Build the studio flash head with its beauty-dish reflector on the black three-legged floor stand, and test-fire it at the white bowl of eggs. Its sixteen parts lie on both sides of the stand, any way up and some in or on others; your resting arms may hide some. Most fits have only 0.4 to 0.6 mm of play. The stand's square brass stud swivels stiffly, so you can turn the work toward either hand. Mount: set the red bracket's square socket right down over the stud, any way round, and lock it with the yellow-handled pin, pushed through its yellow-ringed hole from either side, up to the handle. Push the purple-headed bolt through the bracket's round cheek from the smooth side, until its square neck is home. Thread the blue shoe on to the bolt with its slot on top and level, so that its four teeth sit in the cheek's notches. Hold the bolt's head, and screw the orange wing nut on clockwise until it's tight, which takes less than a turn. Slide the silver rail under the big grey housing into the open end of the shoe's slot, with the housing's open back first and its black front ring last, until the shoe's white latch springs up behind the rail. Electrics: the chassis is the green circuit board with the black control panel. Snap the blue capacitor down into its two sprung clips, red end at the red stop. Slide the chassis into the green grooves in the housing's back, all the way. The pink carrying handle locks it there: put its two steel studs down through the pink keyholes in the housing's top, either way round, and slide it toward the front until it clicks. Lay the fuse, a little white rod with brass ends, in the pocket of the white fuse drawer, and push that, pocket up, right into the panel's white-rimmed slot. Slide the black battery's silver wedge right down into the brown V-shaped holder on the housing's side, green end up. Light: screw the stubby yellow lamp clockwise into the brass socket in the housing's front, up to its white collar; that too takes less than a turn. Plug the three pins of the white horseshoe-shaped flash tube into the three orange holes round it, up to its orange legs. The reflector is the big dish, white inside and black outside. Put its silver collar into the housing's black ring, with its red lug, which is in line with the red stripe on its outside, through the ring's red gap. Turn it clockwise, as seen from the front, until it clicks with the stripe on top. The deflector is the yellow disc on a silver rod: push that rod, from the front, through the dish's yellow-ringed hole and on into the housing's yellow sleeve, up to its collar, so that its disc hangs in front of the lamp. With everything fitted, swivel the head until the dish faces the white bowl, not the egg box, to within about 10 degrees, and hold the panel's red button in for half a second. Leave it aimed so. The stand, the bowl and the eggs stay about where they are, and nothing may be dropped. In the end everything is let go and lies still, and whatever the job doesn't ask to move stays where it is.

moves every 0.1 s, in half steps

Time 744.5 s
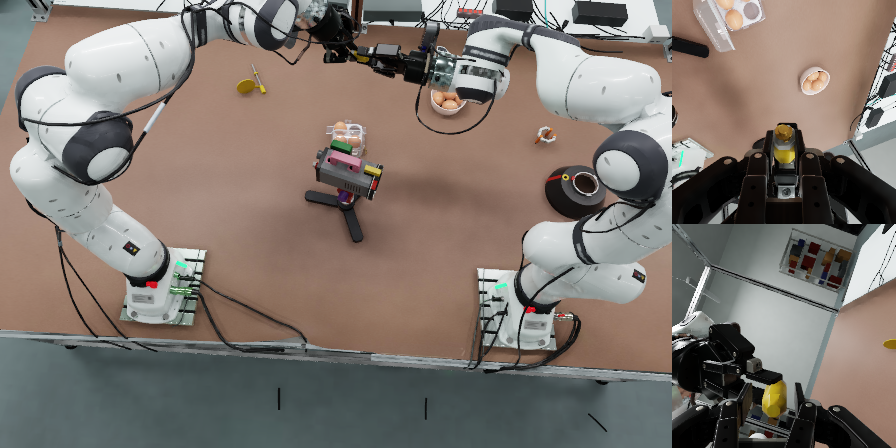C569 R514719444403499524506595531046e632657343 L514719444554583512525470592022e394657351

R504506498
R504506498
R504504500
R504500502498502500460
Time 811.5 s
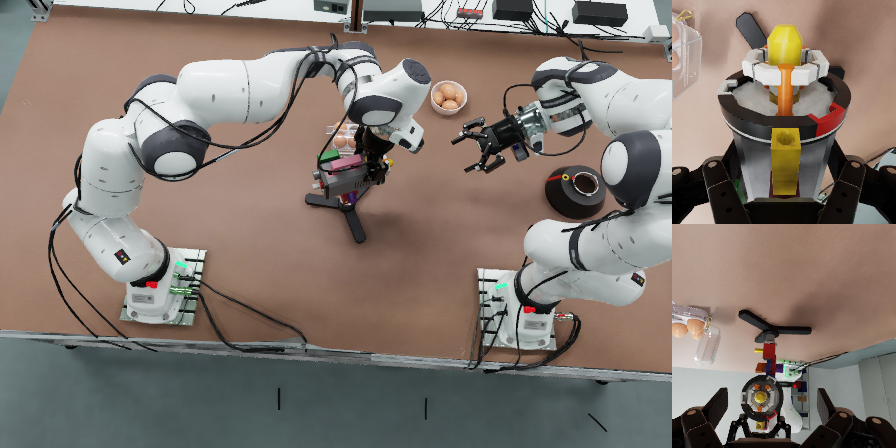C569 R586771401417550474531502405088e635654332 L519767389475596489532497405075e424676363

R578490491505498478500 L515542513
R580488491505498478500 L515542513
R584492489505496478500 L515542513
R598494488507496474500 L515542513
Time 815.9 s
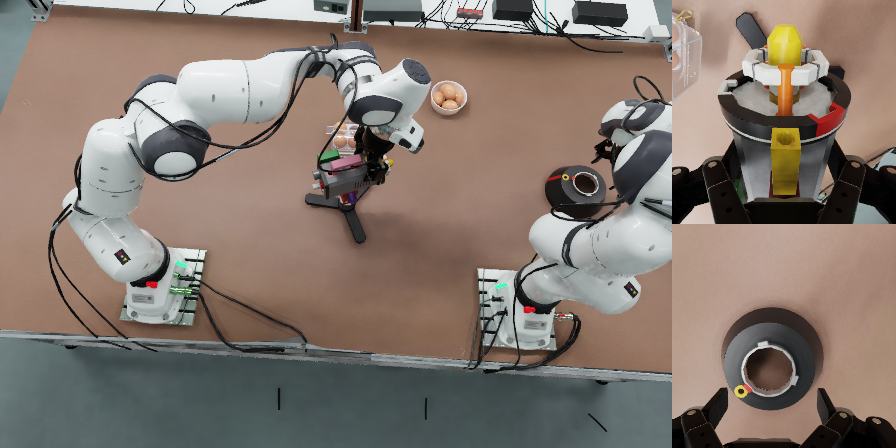C569 R696790397498600500538501407088e637653323 L519767389475596489532497405075e424676363

R510522512498498494500 L515542513
R510520512498498494500 L515542515
R510516512 L515542515
R508510512 L515542513
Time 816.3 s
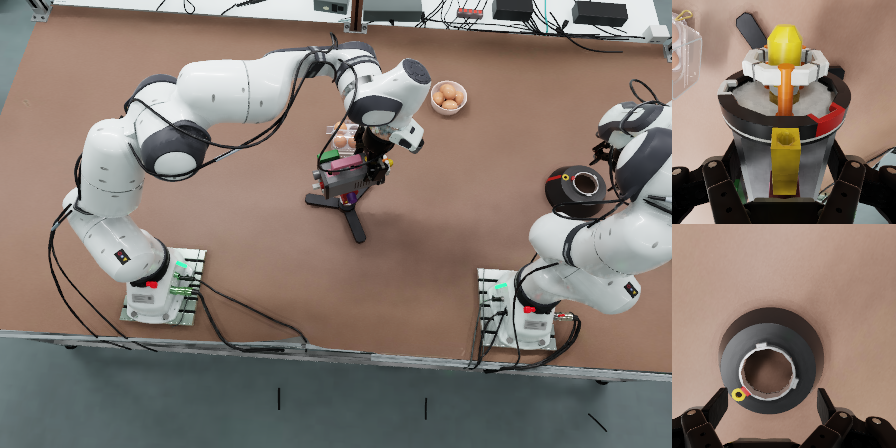C569 R696792397498600500538501407088e638653324 L519767389475596489532497405075e424676363

R510506512 L515542513
R510504512 L515542515
R508502512 L515542513
R504502510 L515542513
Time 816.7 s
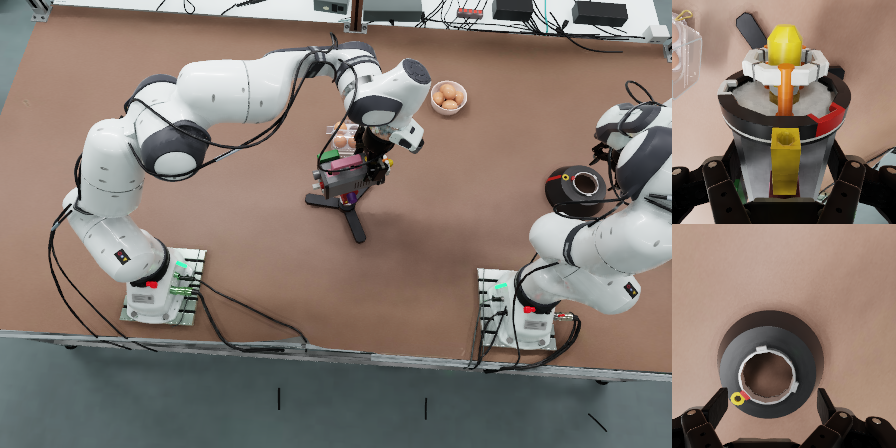C569 R697792398500600499539499408088e639653325 L519767389475596489532497405075e424676363

R504500508 L515542513
R504498506 L515542513
R504498506 L515542513
R502498504 L515542513
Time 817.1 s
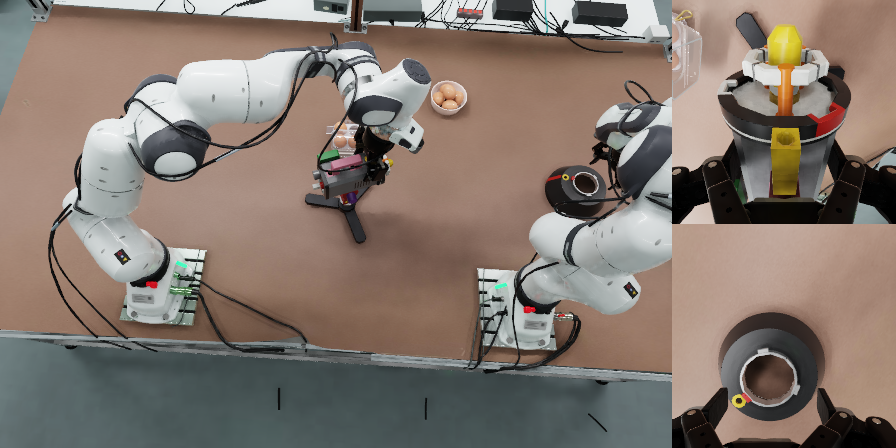C569 R698793398501600500539499408088e639653325 L519767389475596489532497405075e424676363

L515542513
L515542513
L515542513
L515542513
L515542513
L515542513
L515542513
L515542513
R498516500 L515542513
R496532502 L515542513
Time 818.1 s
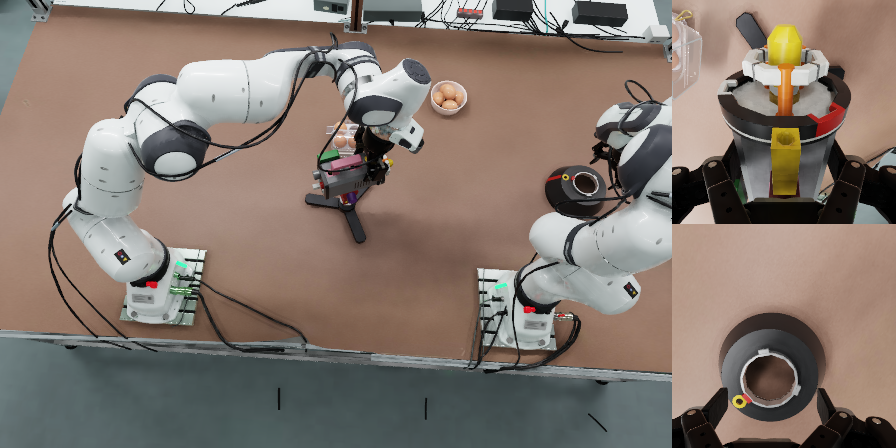C569 R698793398500600499539499408088e640653326 L519767389475596489532497405075e424676363

R496546504 L515542513
R496558506502498500500 L515542515
R496548506 L515542513
R496546504 L515542513
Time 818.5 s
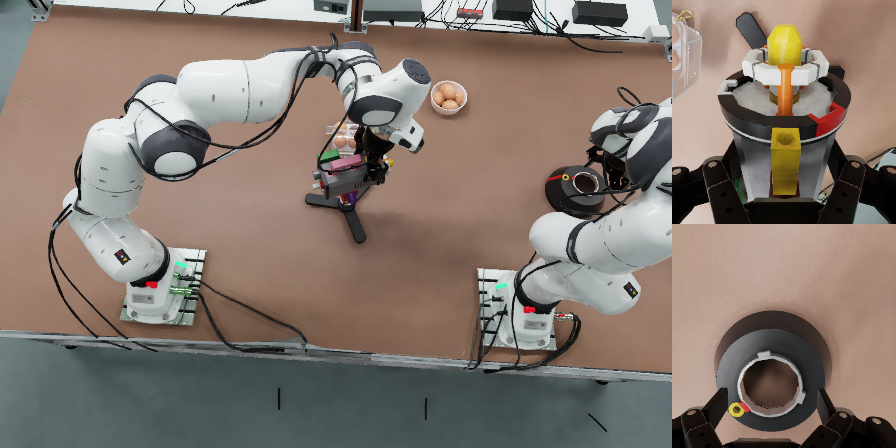C569 R697799399499600499539499408088e645654330 L519767389475596489532497405075e424676363

R498540502 L515542513
R498534502 L515542513
R498526502 L515542513
R498524502 L515542513
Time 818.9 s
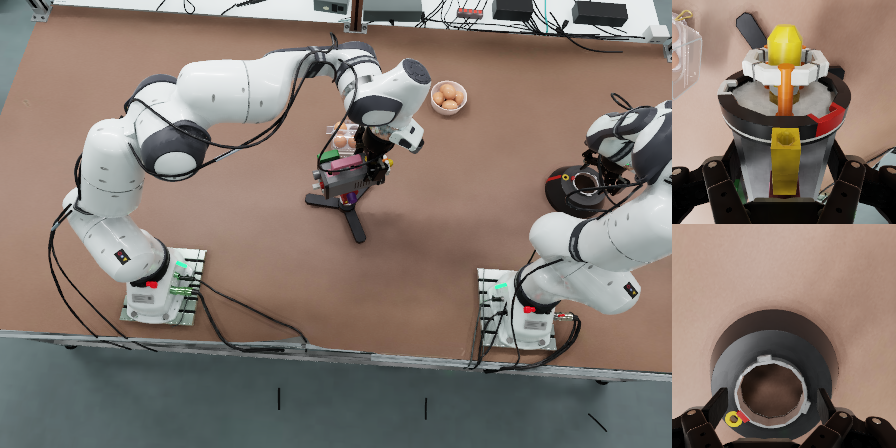C569 R696804400499600499540499408088e648655333 L519767389475596489532497405075e424676363

R498522500 L515542513
R500522500 L515542513
R500524500 L515542515
R498524500 L515542513
